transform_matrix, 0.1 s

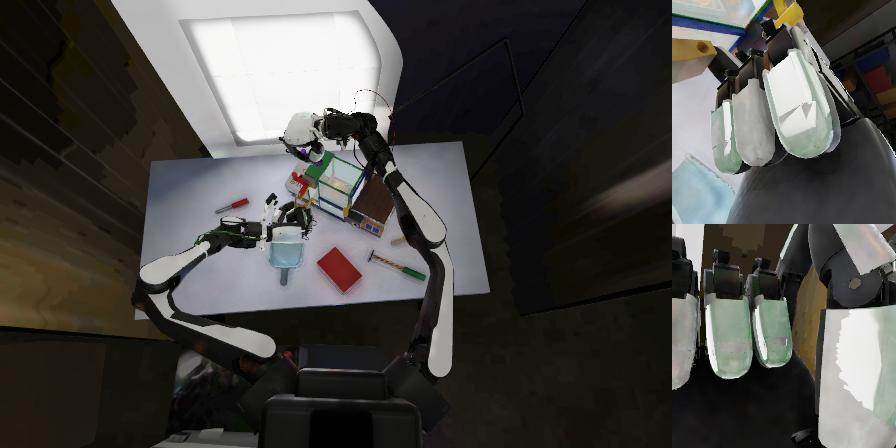R 528 108 322, -58 32 -75, -48 -88 -1, 0, tips 45 89 68, 48 64 72, 24 79 11, 36 79 -5, 51 78 -21. L 443 130 170, 75 -30 -59, -38 -93 -1, 41, tips 20 -109 69, 21 -40 72, 16 -78 7, 32 -76 -5, 50 -74 -17. Camera 6 18 1191, 35 0 -94, 1 -100 1
right matrix: 0.663 -0.476 -0.578 0.528 -0.351 -0.880 0.321 0.108 -0.661 -0.010 -0.750 0.322; gripper: 0.000; thumb: 0.045 0.089 0.068; index: 0.048 0.064 0.072; middle: 0.024 0.079 0.011; ring: 0.036 0.079 -0.005; little: 0.051 0.078 -0.021
left matrix: 0.543 -0.375 0.752 0.443 -0.224 -0.927 -0.301 0.130 0.809 -0.006 -0.587 0.170; gripper: 0.041; thumb: 0.020 -0.109 0.069; index: 0.021 -0.040 0.072; middle: 0.016 -0.078 0.007; ring: 0.032 -0.076 -0.005; little: 0.050 -0.074 -0.017

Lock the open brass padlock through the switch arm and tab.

right matrix: 0.664 -0.474 -0.579 0.528 -0.350 -0.881 0.319 0.108 -0.661 -0.009 -0.751 0.322; index: 0.048 0.063 0.073
left matrix: 0.544 -0.364 0.756 0.454 -0.222 -0.931 -0.289 0.139 0.809 -0.011 -0.588 0.170; gripper: 0.000
